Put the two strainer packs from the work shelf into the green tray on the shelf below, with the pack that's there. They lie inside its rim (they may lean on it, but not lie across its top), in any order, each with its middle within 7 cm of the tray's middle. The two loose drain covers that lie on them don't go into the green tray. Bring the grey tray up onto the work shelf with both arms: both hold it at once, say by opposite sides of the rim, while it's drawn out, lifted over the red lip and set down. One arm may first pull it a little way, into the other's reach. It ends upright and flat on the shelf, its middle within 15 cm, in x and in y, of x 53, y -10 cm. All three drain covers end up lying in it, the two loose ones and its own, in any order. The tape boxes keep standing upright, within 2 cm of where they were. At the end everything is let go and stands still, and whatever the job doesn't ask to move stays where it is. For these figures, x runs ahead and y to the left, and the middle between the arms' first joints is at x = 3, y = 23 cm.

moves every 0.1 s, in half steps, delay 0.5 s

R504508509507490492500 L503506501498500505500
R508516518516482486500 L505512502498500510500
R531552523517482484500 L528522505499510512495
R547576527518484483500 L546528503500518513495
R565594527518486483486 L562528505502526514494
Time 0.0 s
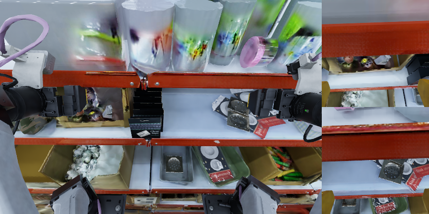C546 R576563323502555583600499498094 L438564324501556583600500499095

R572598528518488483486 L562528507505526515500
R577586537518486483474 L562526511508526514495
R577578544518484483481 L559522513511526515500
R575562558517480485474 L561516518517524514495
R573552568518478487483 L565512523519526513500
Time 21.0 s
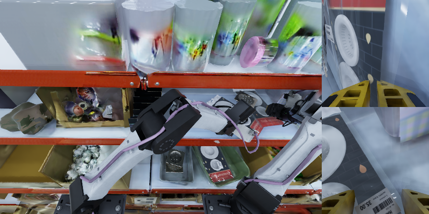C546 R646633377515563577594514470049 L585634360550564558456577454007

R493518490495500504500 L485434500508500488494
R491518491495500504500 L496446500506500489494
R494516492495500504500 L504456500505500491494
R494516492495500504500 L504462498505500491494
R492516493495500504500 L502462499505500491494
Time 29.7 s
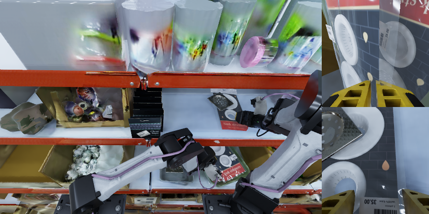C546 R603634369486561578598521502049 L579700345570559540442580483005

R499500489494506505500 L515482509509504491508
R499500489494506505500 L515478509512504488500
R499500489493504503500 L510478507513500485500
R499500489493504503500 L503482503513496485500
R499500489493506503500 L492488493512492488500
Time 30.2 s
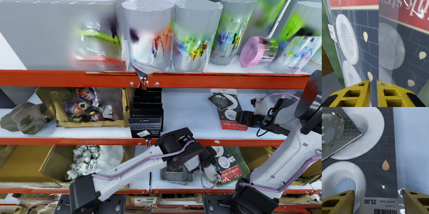C546 R603634369486561578598521502049 L578702345567564538437576481012

R498500490494506505500 L480492485510490493500
R499500489494506505500 L471490469505492497500
R499500489493506503500 L467482456502496504500
R499500489493504503500 L471466461502498504504
R499500489493504503500 L472460469498500505505
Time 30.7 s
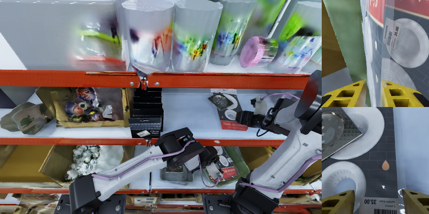C546 R603634369486561578598521502049 L581697347571557541443581485016

R499500489494506505500 L485466483
R499500489494506505500 L495474494
R499500489494506505500 L504478498
R499500489493506503500 L504480498
R499500489493504503500 L504480498
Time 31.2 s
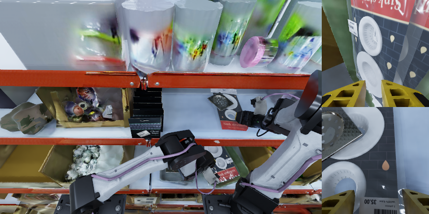C546 R603634369486561578598521502049 L574697341568558545442580485018

R499500489493504503500 L504480498
R499500489494506505500 L504480500
R499500489494506505500 L506482499
R499500489494506505500 L506488499
R499500489493506503500 L504494498
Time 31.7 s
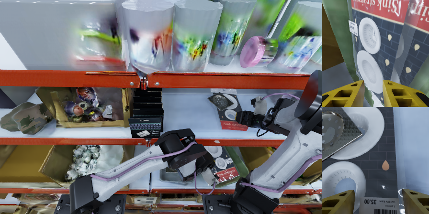C546 R603634369486561578598521502049 L572696339568559544441579484019

R499500489493506503500
R499500489493504503500
R499500489493506503500
R499500489494506505500
R499500489494506505500 L487488500498492496500
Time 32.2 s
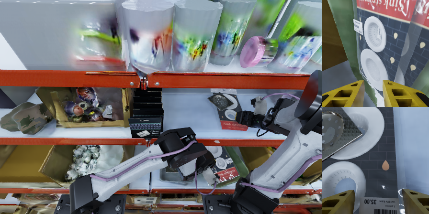C546 R603634369486561578598521502049 L573693339568558544442580484019

R499500489493506503500 L471476498495482494500
R499500489493504503500 L444460484489476494500
R499500489493504503500 L431444474486472493500
R498500490494506505500 L414432467484472494507
R499500489494506505500 L407426466484470494507
R499500489494506505500 L396426464482470495508
R499500489493506503500 L388426461480468496500
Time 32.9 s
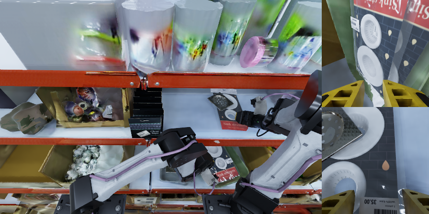C546 R603634369486561578598521502049 L568693338566560546442579480019

R499500489493504503500 L381422462483468497507
R499500489493506503500 L380418463486468498500
R499500489494506505500 L394410470495470498506
R499500489494506505500 L402408474499472498500
R499500489494506505500 L427406485506474499507
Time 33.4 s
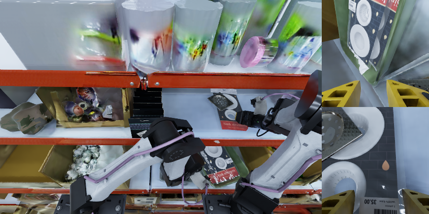C546 R603634369486561578598521502049 L548679329557566549446575462029

R499500489493504503500 L438408495510476502505
R498500490493504503500 L468398512515476500508
R498500490494506505500 L488392526519478498505
R499500489494506505500 L517388543521478497508
R499500489494506505500 L544388557519478498506
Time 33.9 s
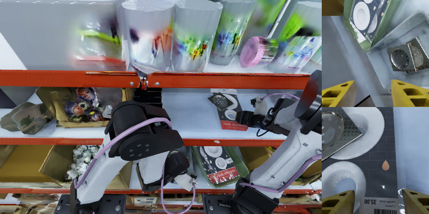C546 R603634369486561578598521502049 L526658321550566555456575450038

R499500489493506503500 L569402578513480500500
R499500489493504503500 L577420590509480505500
R499500489493504503500 L572466599500482515500
R499500489494506505500 L564510605493484528500
R499500489494506505500 L557558595484490538500
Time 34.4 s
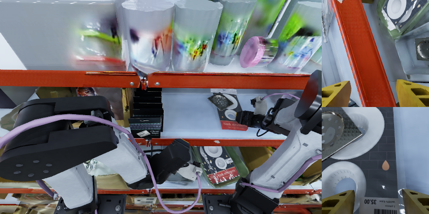C546 R603634369486561578598521502049 L527630325550552569473585456050

R499500489494506505500 L554576583477494541500
R499500489493506503500 L553574572475500536500
R498500490493504503500 L554566565474502530500
R499500489493504503500 L544548557479502521500
R499500489494506505500 L536536550484500514500
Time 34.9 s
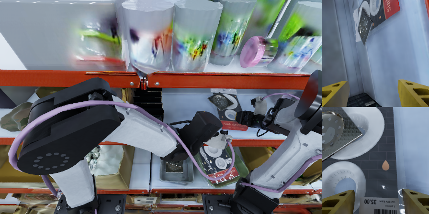C546 R603634369486561578598521502049 L546612343545545577483589458052

R499500489494506505500 L516534530488502512500
R498500490494506505500 L505538515490502511500
R499500489493506503500 L495544509492502512500
R499500489493504503500 L495542509494500511500
R499500489493506503500 L498538510493500510500
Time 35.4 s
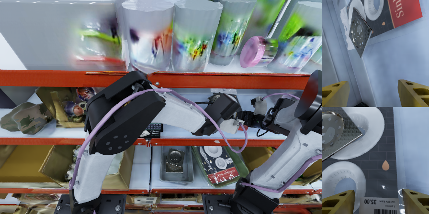C546 R603634369486561578598521502049 L559616357538556574475583450052

R499500489494506505500 L498538510493500510500
R499500489494506505500 L497534508495500509500
R498500490494506505500 L496520506
R499500489493506503500 L499504503
R499500489493504503500 L503494501
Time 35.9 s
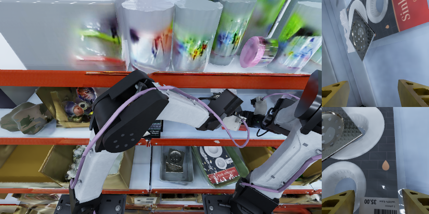C546 R603634369486561578598521502049 L561616359538558572474581448052

R499500489493506503500 L505492502
R499500489494506505500 L503494501
R499500489494506505500 L502496499
R499500489494506505500
R498500490493504503500
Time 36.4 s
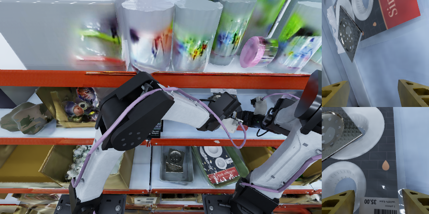C546 R603634369486561578598521502049 L560621360534562571470578446052

R489504485492492493500
R481508482492478482500
R471510476492458488500
R466512469494444496500
R477512469493440510500
R488510468495444518500
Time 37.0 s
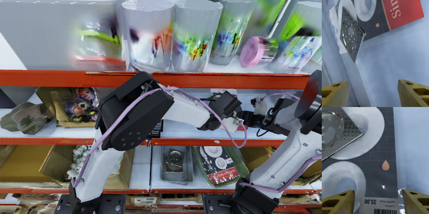C546 R603634369486561578598521502049 L560620360535561571470579446052

R504506476497454517500
R521502484499464512500
R534502498498480505500
R548502509498490496500
R541504508498498490500
